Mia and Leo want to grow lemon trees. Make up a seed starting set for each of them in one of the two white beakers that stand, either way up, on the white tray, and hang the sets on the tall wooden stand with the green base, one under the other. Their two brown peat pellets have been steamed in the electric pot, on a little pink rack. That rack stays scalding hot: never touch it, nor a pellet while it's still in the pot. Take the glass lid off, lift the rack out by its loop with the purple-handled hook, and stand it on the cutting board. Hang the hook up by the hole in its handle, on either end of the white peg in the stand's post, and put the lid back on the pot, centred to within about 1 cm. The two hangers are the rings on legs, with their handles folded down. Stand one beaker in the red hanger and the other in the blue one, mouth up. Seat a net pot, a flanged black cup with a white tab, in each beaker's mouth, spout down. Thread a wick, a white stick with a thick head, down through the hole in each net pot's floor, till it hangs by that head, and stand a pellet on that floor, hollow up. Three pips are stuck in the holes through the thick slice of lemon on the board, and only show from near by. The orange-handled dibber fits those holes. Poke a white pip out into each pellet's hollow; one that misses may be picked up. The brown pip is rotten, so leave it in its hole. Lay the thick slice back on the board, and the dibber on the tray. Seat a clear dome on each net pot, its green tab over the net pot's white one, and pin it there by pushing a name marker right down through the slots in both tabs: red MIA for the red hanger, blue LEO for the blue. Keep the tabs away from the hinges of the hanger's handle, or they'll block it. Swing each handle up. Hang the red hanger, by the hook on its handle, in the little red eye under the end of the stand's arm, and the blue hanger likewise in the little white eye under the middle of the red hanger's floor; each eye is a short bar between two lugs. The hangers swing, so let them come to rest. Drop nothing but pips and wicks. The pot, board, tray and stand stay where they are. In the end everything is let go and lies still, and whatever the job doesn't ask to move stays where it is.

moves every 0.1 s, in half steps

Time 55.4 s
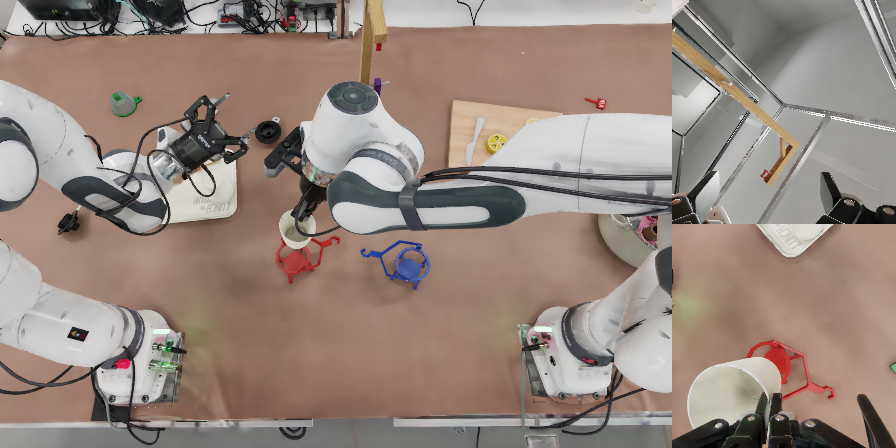C569 R479701333476597490550521584004e601603295 L446678388582459539443438554080e379601311

R466554486498494474497 L452498538506488502500
R476554492498494474497 L460498536506490502500
R482552494498494474497 L462498536506490502500
R484548494498494476497 L466498536506492500500
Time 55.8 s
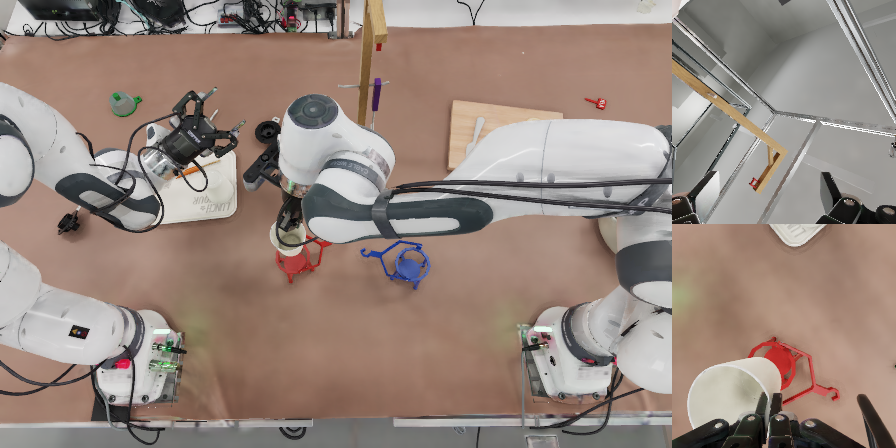C569 R474705330485598491550516585004e593608297 L440678392580459543441438551080e377601311

R486544496498496480497 L472498532506492500500
R494544500498496484497 L478500530504494500500
R502542502498498486497 L480500528504494500500
R508542504498498488497 L482502528504494500500
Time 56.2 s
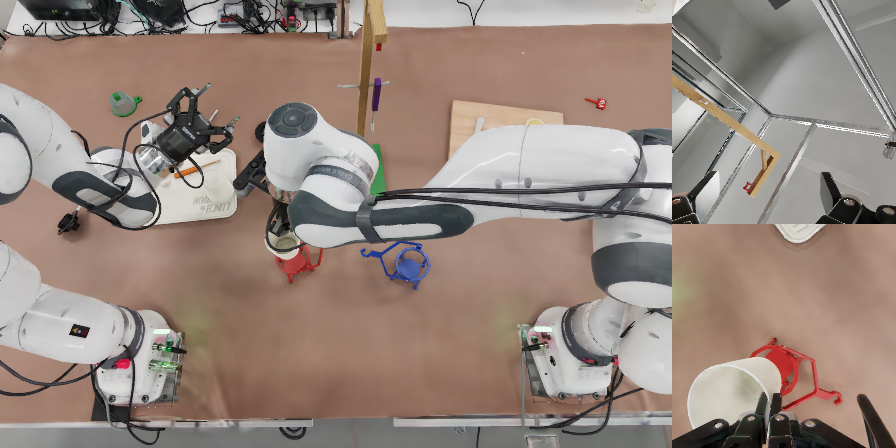C569 R471708329489599491550513586003e589611298 L437678395579459545440437549080e376601312

R512542504496498488497 L482502528504494500500
R512542502496498490497 L480504530504494500500
R512540502496498490497 L482504528502494500500
R512536502496498490497 L486504524
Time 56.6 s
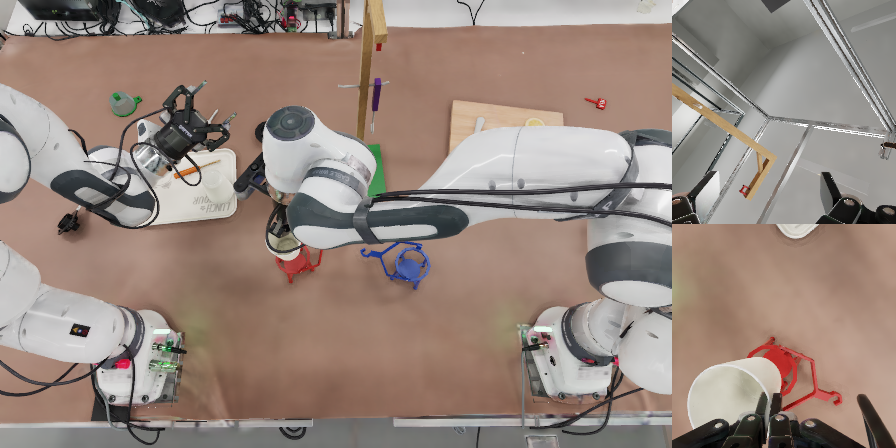C569 R471710330490599491550513586003e588612298 L435677396579459546439437548080e376601312

R510532502498498490497 L492506522
R510528502498498492497 L494506520
R510526502498498492497 L496506518
R510526502496498492497 L496506518
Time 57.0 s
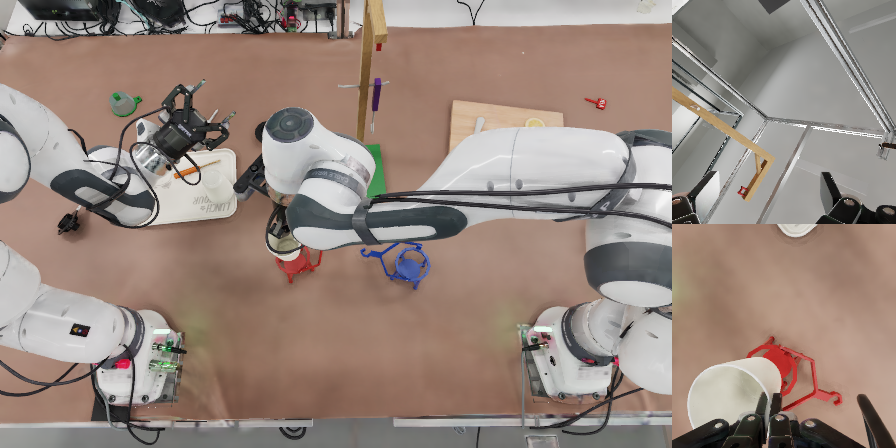C569 R471711329490599491550512586003e587612298 L434677397578458547438437547080e376601312

R510526504496498492497 L496506516
R510524502496498492497 L498508514
R504516500498498494497 L498510510
R502508498 L500512506
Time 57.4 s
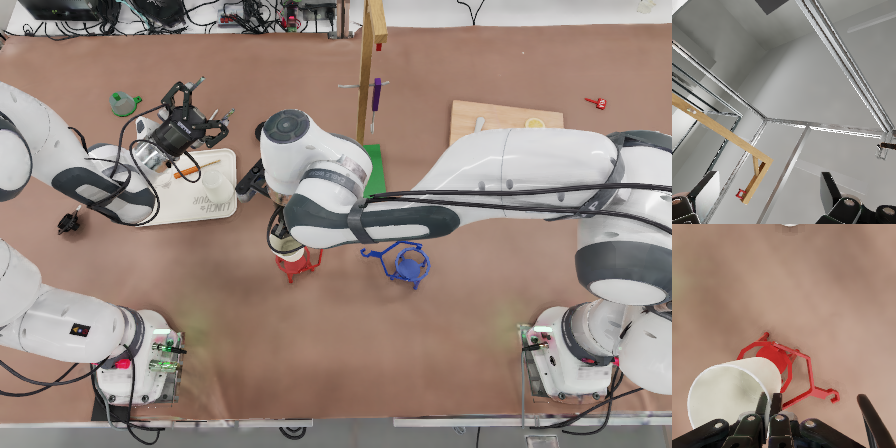C569 R472714330494599490550511586003e586613299 L434677399578458547438436546080e376602313

R500500498 L502508502
R502496500
R502494500
R504496500 L500494496
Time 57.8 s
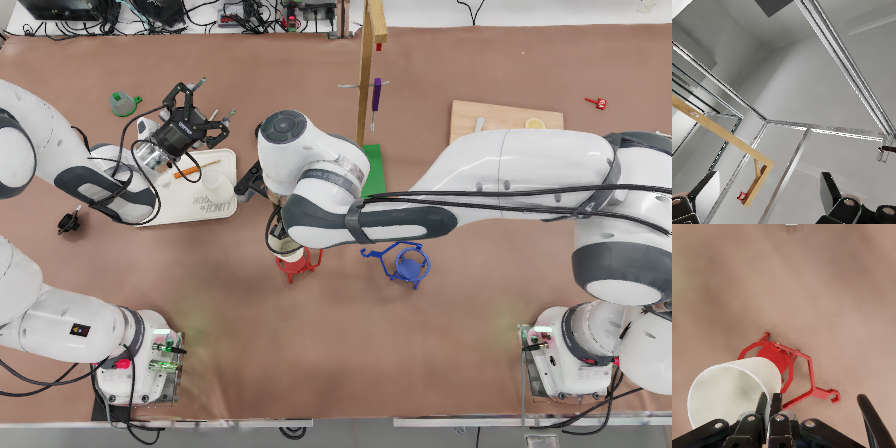C569 R472714330494599490550511586003e585614299 L434679399578459547438437546080e376603314

R504498500 L500494496
R504498500 L500494496
R504498500 L500496496
R504498500 L500496498
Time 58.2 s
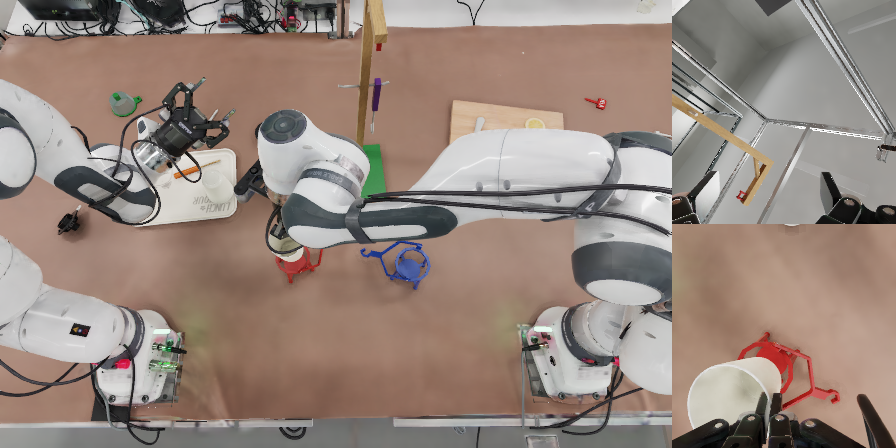C569 R472714330494599490550511586003e585614299 L434678399578458547438437546080e376603314

R504498498 L500498498
R504498498
R504508498498498504497
R506518500496498508497
R506528500496498510497
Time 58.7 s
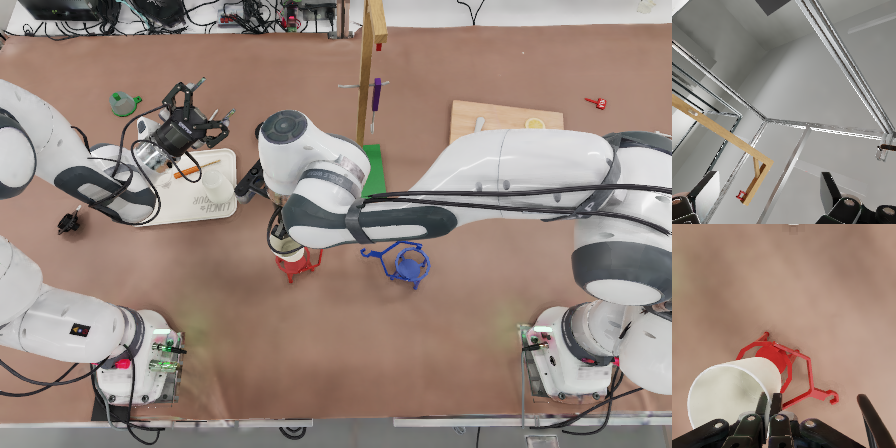C569 R472715330494599490548511587003e585614299 L434678399578458547438437546080e376603314

R504532500494498512497
R504530496494500510497
R502526496494502510497
R498524494494502508497
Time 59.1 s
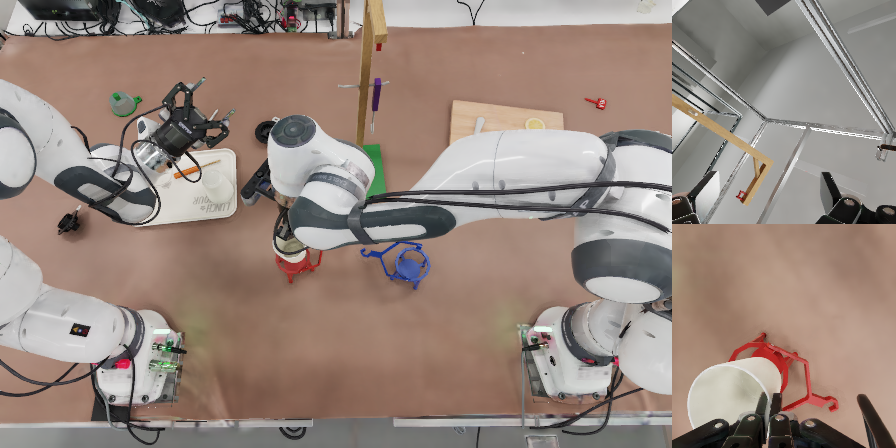C569 R473720331492599490547513588003e585614300 L434678399578458547438437546080e376603314

R496522492496502508497
R494524492496502506497
R494526494496502506497
R492528494496502506497
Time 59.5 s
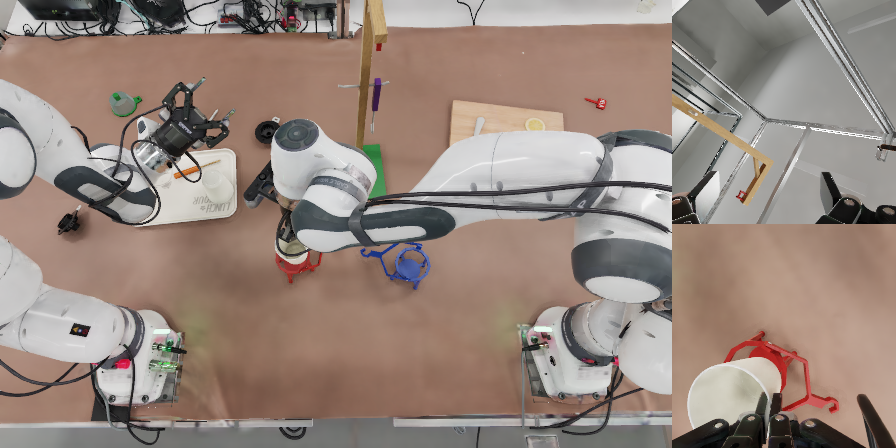C569 R474722331492599489546513588003e585614300 L434678399578458547438437546080e376603314

R490532494496504508497
R488540496496504508497
R490548494496502506497
R490560494496502506497
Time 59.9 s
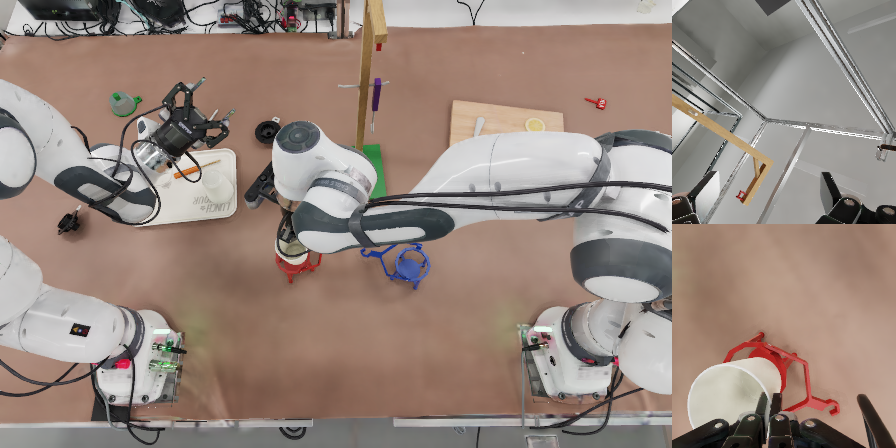C569 R474723331491599490546513588004e585614300 L434678399578458547438437546080e376603314

R490568494494502506497
R492574494494504506497
R492580494494504504497
R494586494494502504497
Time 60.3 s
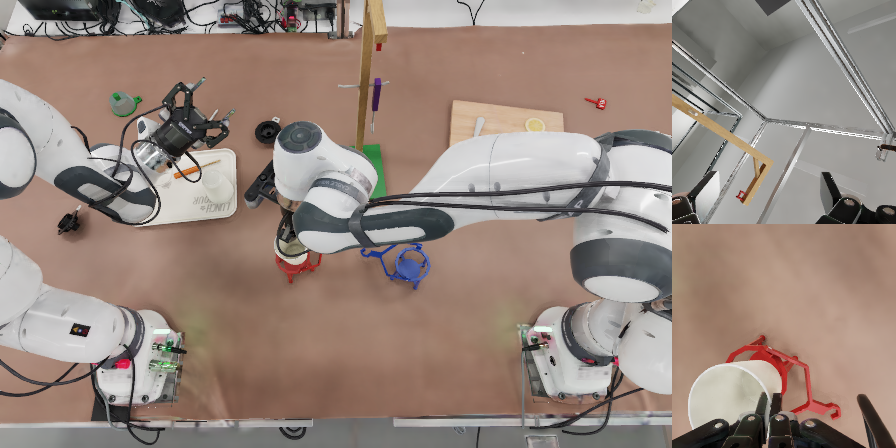C569 R473723331490599490546514588003e585614300 L434678399578458547438437546080e376603314

R496588492494502502497
R498594492494502502497
R500592492494502502497
R506592488494502498497
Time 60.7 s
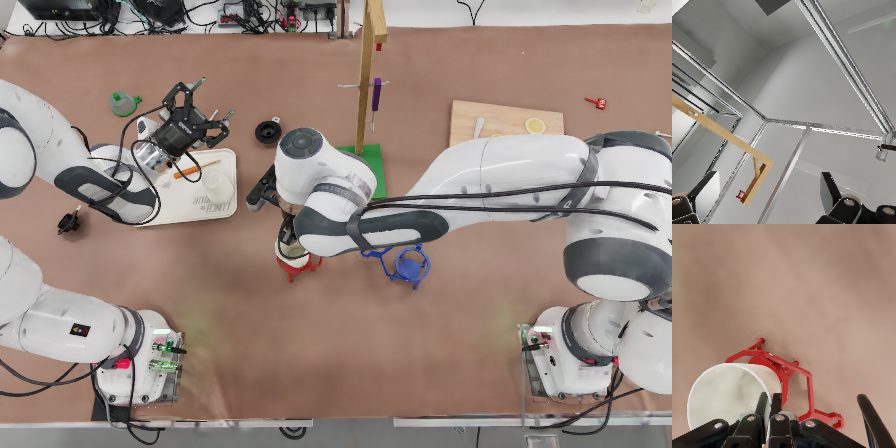C569 R473730331490599489546514588004e584616301 L434678399578458547438437546080e376603314

R498568492494502502497
R492532494496502504497
R488508496496502506497
R488500496496504506497
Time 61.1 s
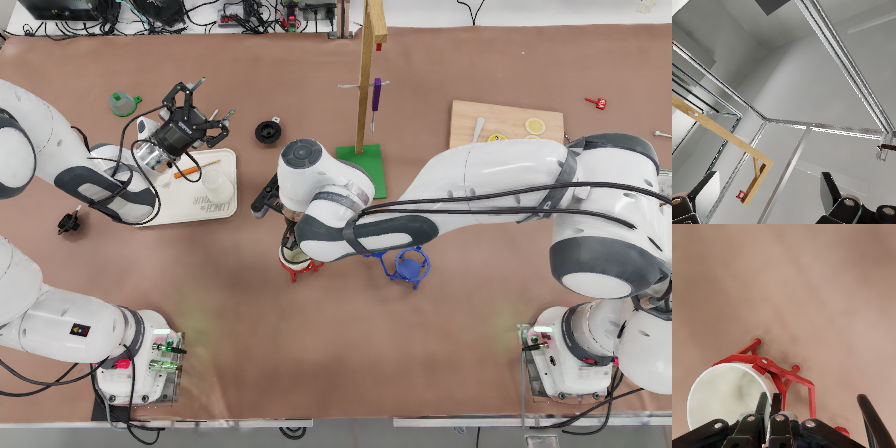C569 R474736331491599489546514587004e581618302 L434678399578458547438437546080e376602314

R488498496496504506497
R490500496496502506497
R494502496
R496502498
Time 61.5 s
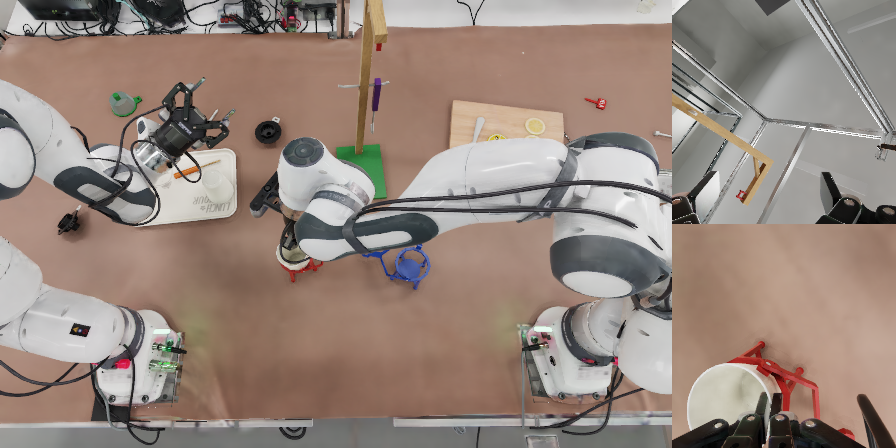C569 R473736330489599488547516587004e582618302 L434678399578458547438437546080e376602314

R500504498
R502504498
R502504498
hold
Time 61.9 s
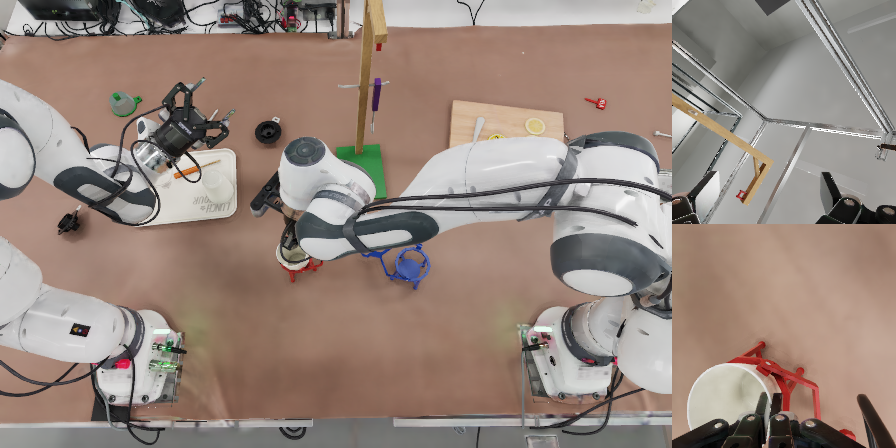C569 R473736330488598487547517587004e582618302 L434678399578458547438437546080e376602313

hold
hold
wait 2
R500500500502500498517 L498508498498502506500
R500500500502500498517 L496514494494504514500
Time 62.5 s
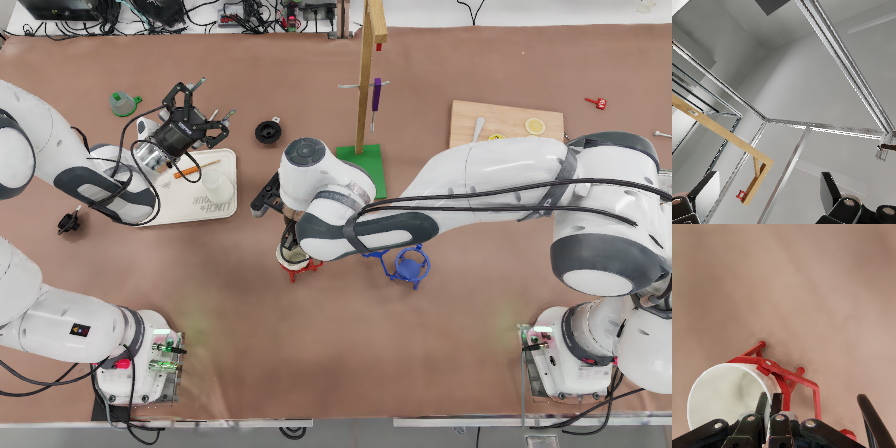C569 R473736330488598487547517587008e582618302 L434678399578459547438436546080e376602313

R500486500502500498517 L492526490488508526500
R500474500502500498507 L488534482482512534500
R500456500 L480534478478514540500
R502438500 L476534476474516542500
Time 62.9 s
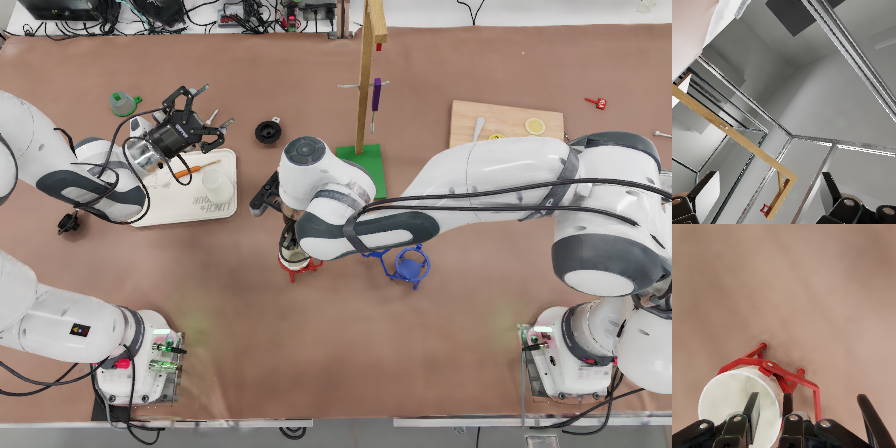C569 R472734330488598487547517587021e582618302 L433685397585477546452430553080e374599306

R504432498 L476534474472516544500
R508432498 L476536474472516544500
R524446498500502496500 L476538474474516546500
R540460500500504494500 L476540476474516546500
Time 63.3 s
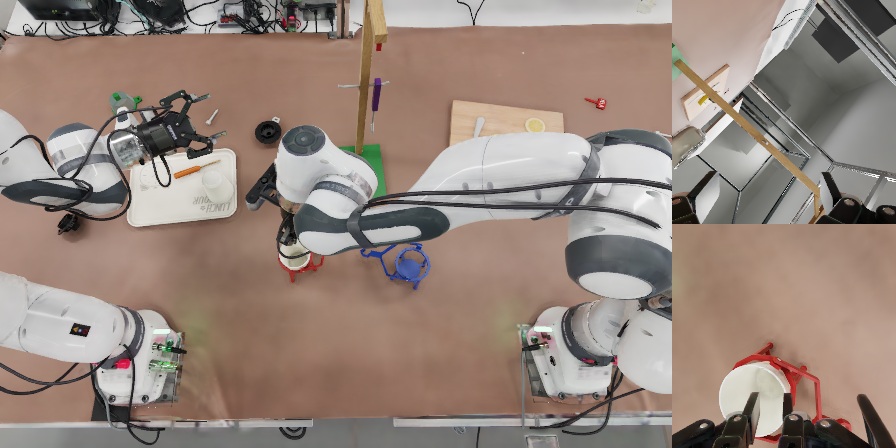C569 R472726330487598488546517587021e585615301 L430692394591504541474428565080e370595294

R568464501502508492500 L476542478476514546500
R594464503502512492500 L478540482476514546500
R584468503502510492500 L488528488482512534500
R594462501504512492500 L492522494484510530500
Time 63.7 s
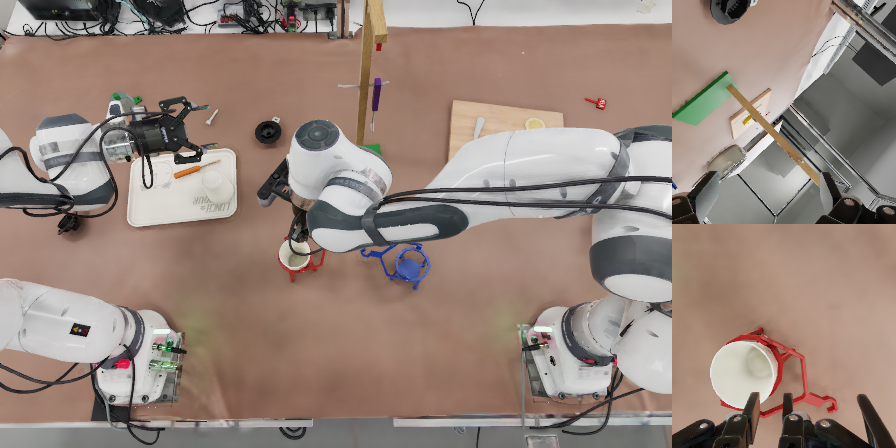C569 R480723331489599489548515587021e590610299 L427698390590526535492431572080e369593286

R598460501504514492500 L494524496484510530500
R606460501504516492500 L492528496484510532500
R612458501506516492500 L492528498484510534500
R616456503506516492500 L492526500484510534500
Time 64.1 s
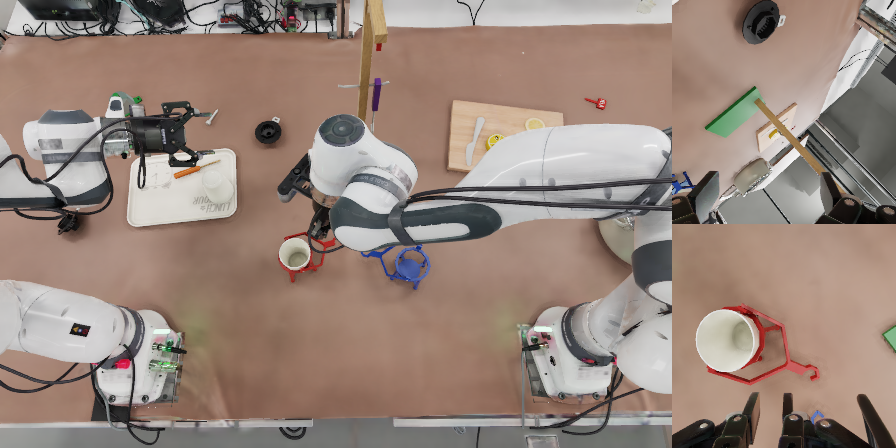C569 R492719332491599490552513585021e599604295 L425703387586541529506435576080e369593283

R618454503506516494500 L492524500484510536500
R592464503506514494500 L496514504488508526500
R592464503506514494500 L496514504490508526500
R594464505508514492500 L494518502490508528500
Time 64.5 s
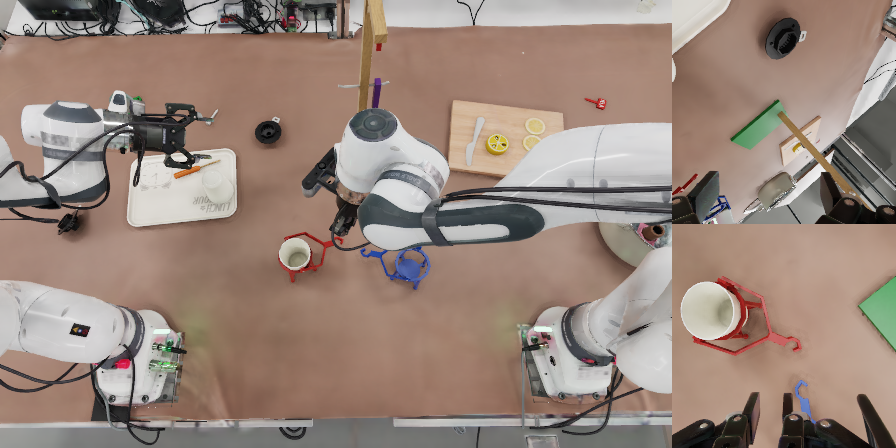C569 R504714332491599491555512582021e608599291 L424706386581554523518440578080e369593281

R604462507508514492500 L490524500488508532500
R588468507508512492500 L496514506490506524500
R594464507508512492500 L496514506490504526500
R600462507508512490500 L494518504490506530500
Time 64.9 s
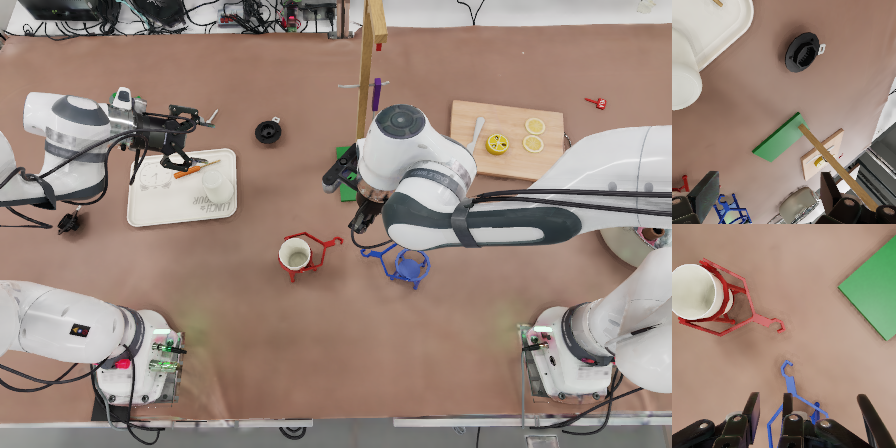C569 R514711332492599493559510580021e617596287 L422710384574565518528446579080e370593280

R610458507508514490500 L492522502488506534500
R590464507508512492500 L498514506490504524500
R592462507508512492500 L498514506492504526500
R598462507508514490500 L494518504492506530500
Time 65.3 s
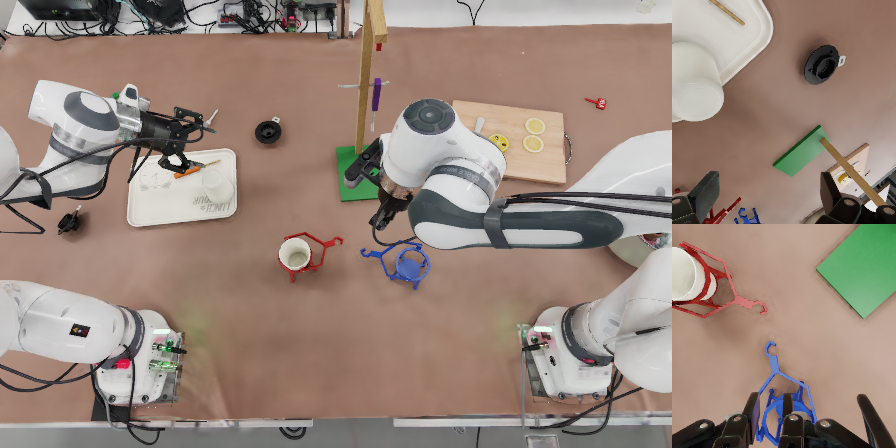C569 R525707333494600495561508579021e626594283 L420714383565575514538453579080e371593280

R608460509508514490500 L492522502490506534500
R614456509508516490500 L492526500490508540500
R616454509508516490500 L490530500490508542500
R594462507508512492500 L494524504494506534500
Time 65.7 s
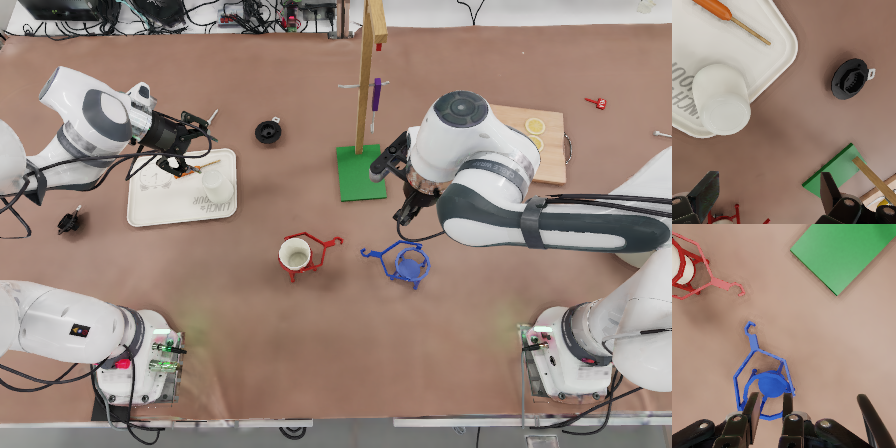C569 R537702334497600496565505576021e635593278 L418718380549587507551464579080e372593280

R580468505508512492500 L492528504494506536500
R572472505508510492500 L486536502494508542500
R556480507506510494500 L482544498492508548500
R542484506506508494500 L482548498492508548500
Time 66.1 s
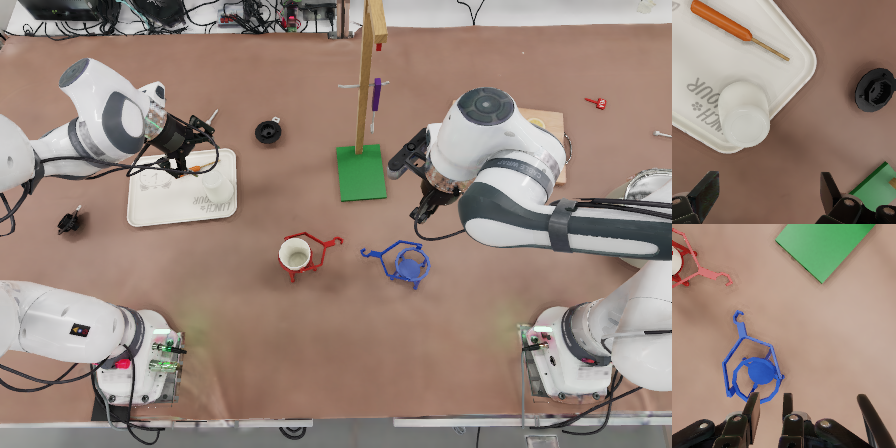C569 R544700334498600497567504574021e641593274 L416721378531595504561477576080e374593280

R532486506506508494500 L486544502494504538500
R526488506506506494500 L488544506496504532500
R524488508506506494500 L488540508496502528500
R522488508506506494500 L488538510496502526500
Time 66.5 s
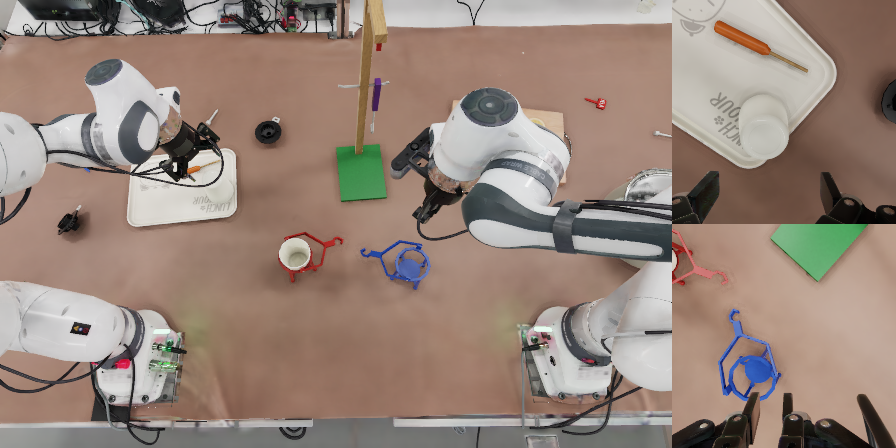C569 R546699334499600498568502574021e642593273 L414725376515599502567488573080e375593281

R518488504504506496500 L490536510496502524500
R512490502 L494530512496500518500
R506494500 L496530514496500518500
L494530514498500520500
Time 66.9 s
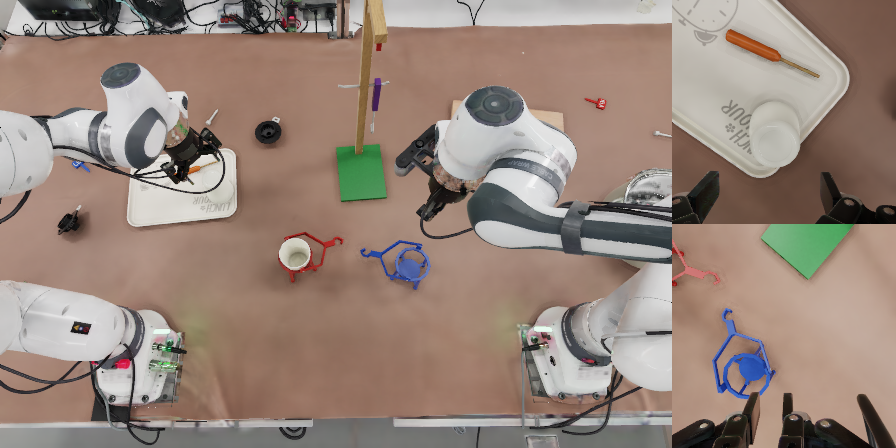C569 R548698335500600500569500572021e644593272 L412728375506600501569495572080e376593282

L496528516498500518500
L500522516498498514500
L502518518496498508500
L502516520496498506500
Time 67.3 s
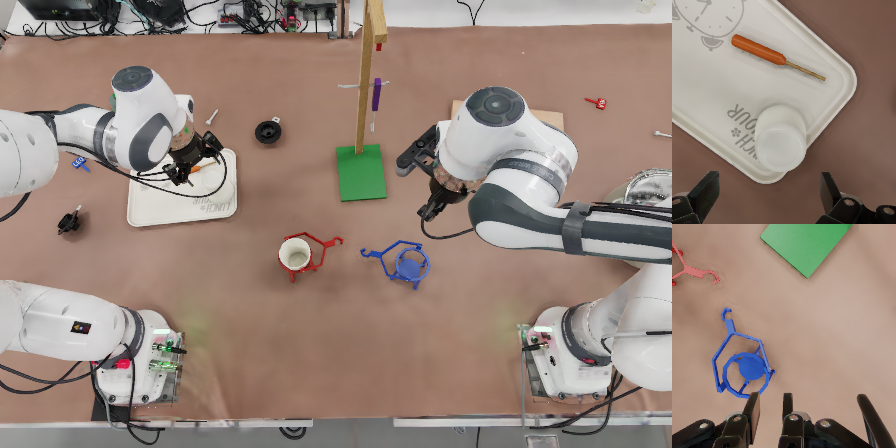C569 R548698334500600500569500572021e644593272 L412729374502600501570498571080e377593283

L502514522498496506500
L502514522498498506500
L504514518
L506512514
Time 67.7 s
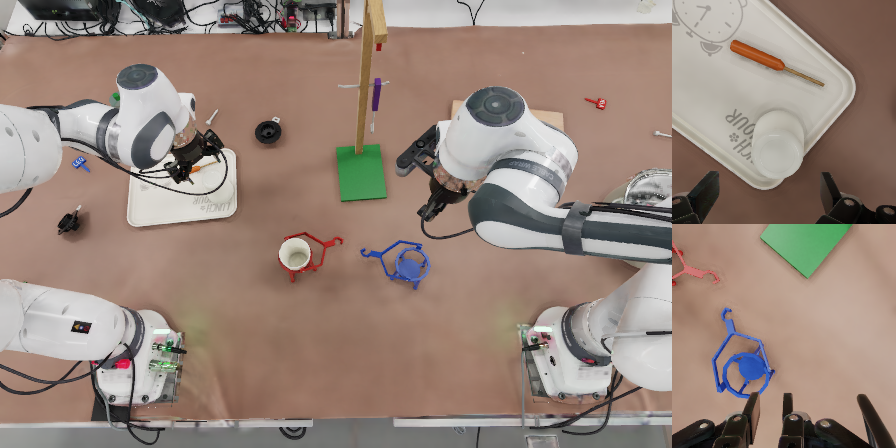C569 R548698334500600500569500572021e644593272 L412730376500600501570500572080e377594286

L504510508
L500504502
hold
L498494496
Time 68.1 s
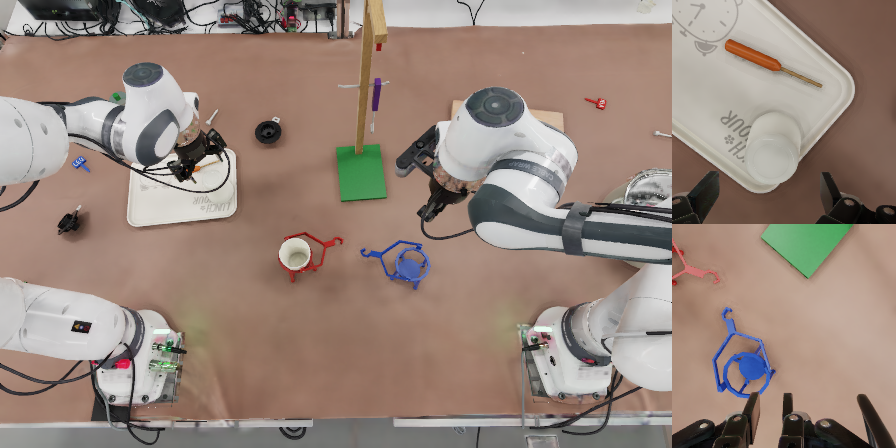C569 R548698334500600500569500572021e644593272 L412732377499600500570501572080e378594289

L498492494
L498492494
L496492494
L496492494
L496492494
L496494494
L496494494
L496496494
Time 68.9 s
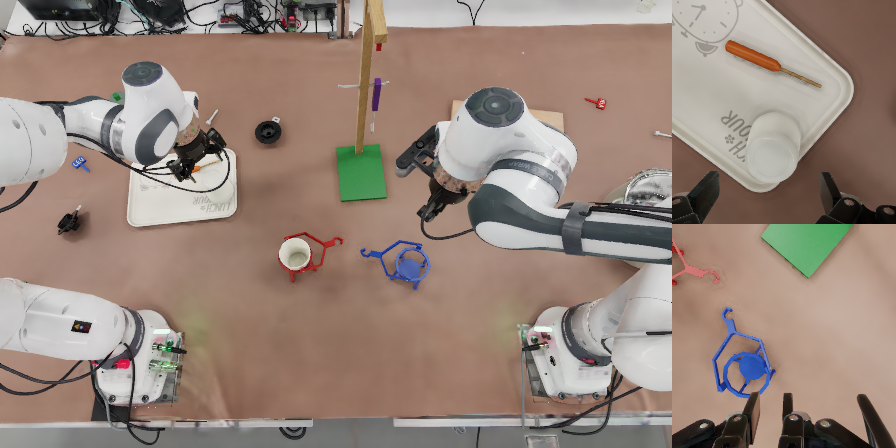C569 R548698334500600500569500572021e644593272 L412731377499600500570501572080e378594288

L496498494
L498502494
L498504494
L498504496
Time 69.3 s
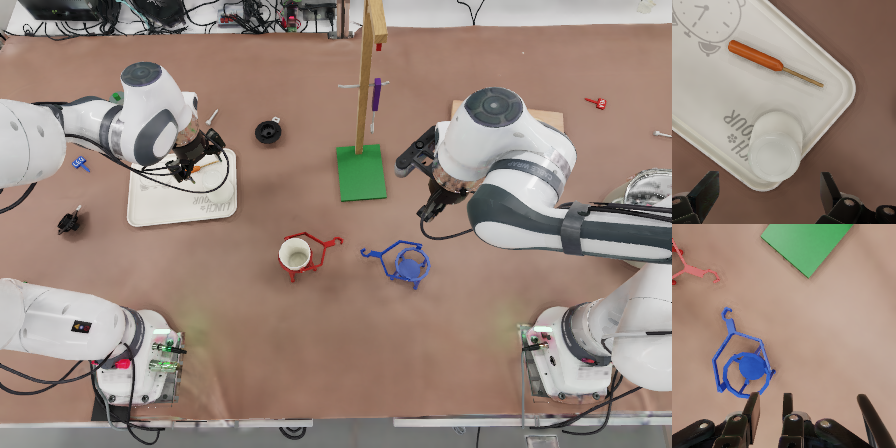C569 R548698334500600500569500572021e644593272 L412731377499600500570501572080e378594287

hold
hold
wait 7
L502514504
L500528504
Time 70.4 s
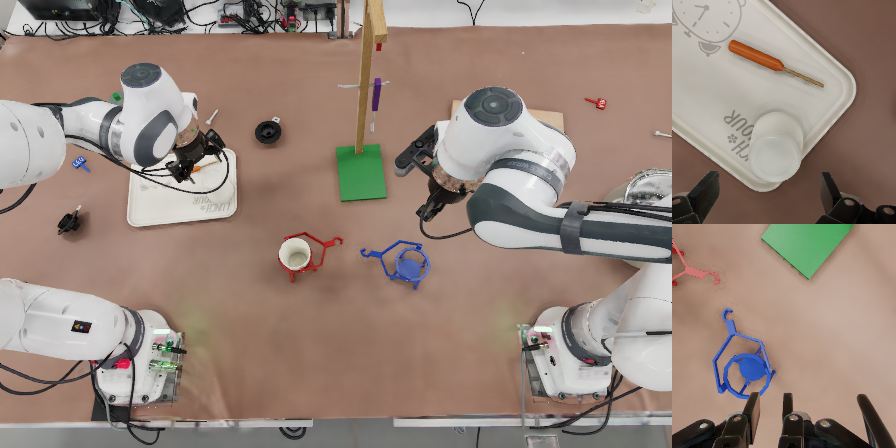C569 R548698335500600500569500572021e643593272 L412731377499600500570500572080e378594288

L500544504498498498500
L500558506
L502554508
L502554510
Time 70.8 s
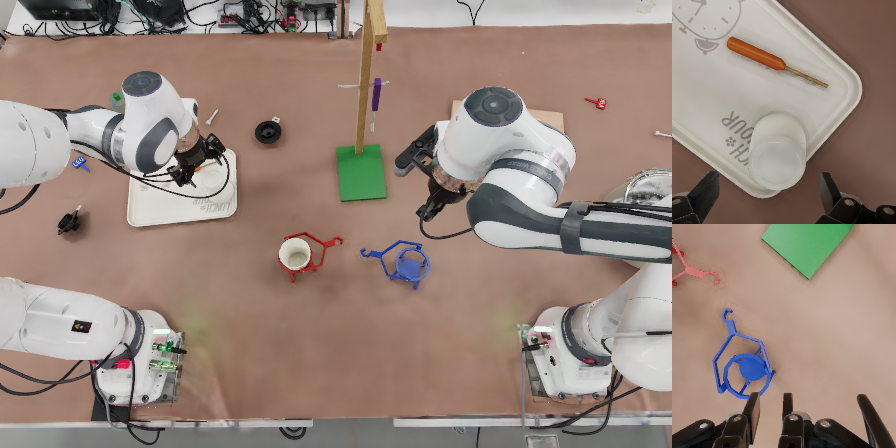C569 R548698335500600500569500572021e643593272 L411735376500600501569500572080e378594290

L504552510
L504542510
L502540510
L502538510
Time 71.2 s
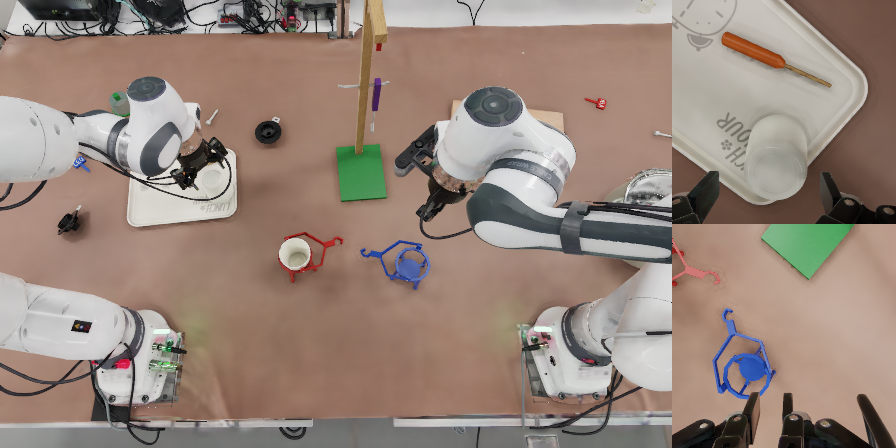C569 R548698335500600500569500572021e643593272 L412739376500600500569500572080e379595293

L502538510
L502540508
L502542508
L500542508
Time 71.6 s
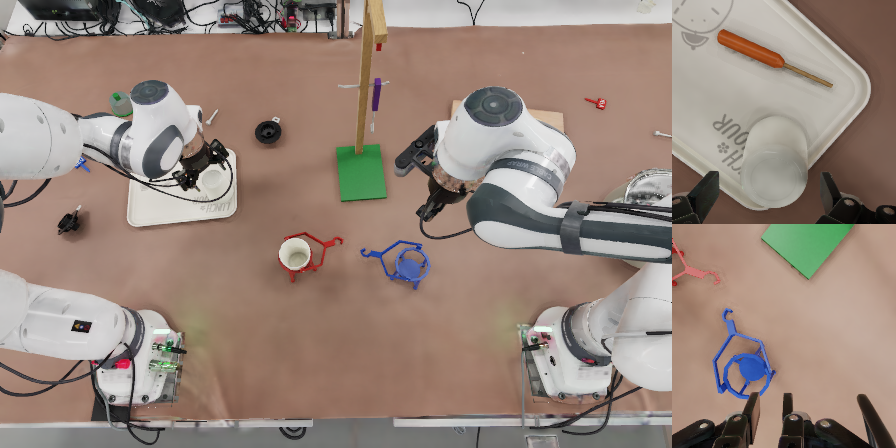C569 R548698335500600500569500572021e643593272 L412742376500600501569500572080e379596296

L500538508
L500532508
L500526508
L500522508
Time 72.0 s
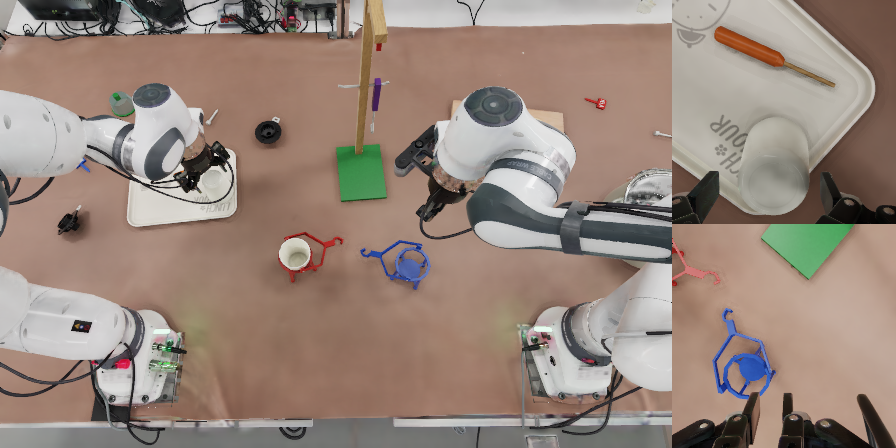C569 R548698335500600500569500572021e643593272 L412744376500600500569500572080e379596298

L500520508
L500518508
L502514508
L504506510
